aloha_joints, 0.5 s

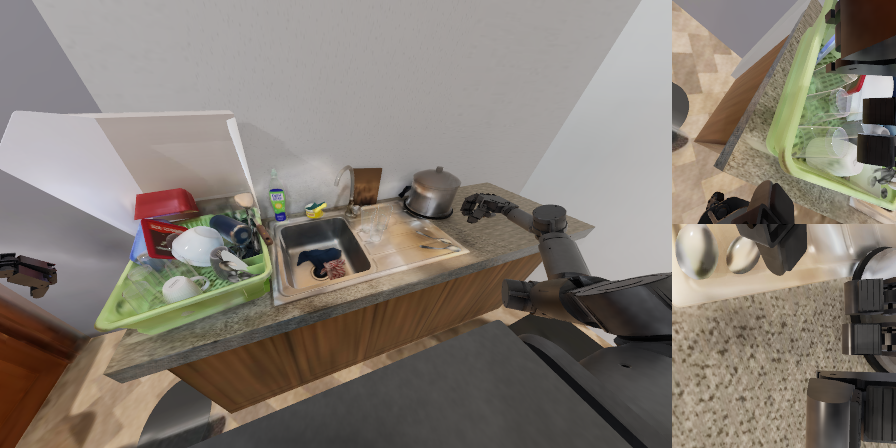R joints -66 52 -59 64 76 -32 128, 547 -819 121, 23 27 -94, -70 71 3, 39, tips -59 -67 136, -68 -113 134, -44 -130 133, -6 -90 64. L joints -138 -5 -49 63 -1 82 94, 437 532 253, 3 -27 -96, 83 -53 18, 68, tips -58 74 135, -70 147 128, -49 176 130, -11 105 32. Torso joints 64. Base. Head -18 36. Camera 51 -15 600, 77 -25 -58, -31 -95 0
[-2.413, -0.093, -0.857, 1.093, -0.010, 1.425, 1.646, 0.52, -0.058, 0.074, 0.135, -0.070, 0.147, 0.128, -0.049, 0.176, 0.130, -0.011, 0.105, 0.032, -1.160, 0.915, -1.029, 1.110, 1.320, -0.554, 2.241, 0.32, -0.059, -0.067, 0.136, -0.068, -0.113, 0.134, -0.044, -0.130, 0.133, -0.006, -0.090, 0.064, 0.064, 0.000, 0.000, 0.000, -0.314, 0.626]

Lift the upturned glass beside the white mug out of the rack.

[-2.413, -0.093, -0.857, 1.093, -0.010, 1.425, 1.646, 0.53, -0.058, 0.074, 0.135, -0.070, 0.146, 0.128, -0.049, 0.176, 0.130, -0.011, 0.105, 0.032, -1.160, 0.915, -1.029, 1.110, 1.320, -0.554, 2.242, 0.33, -0.059, -0.067, 0.136, -0.068, -0.113, 0.134, -0.044, -0.130, 0.133, -0.006, -0.090, 0.064, 0.064, 0.007, -0.024, -0.028, -0.314, 0.626]
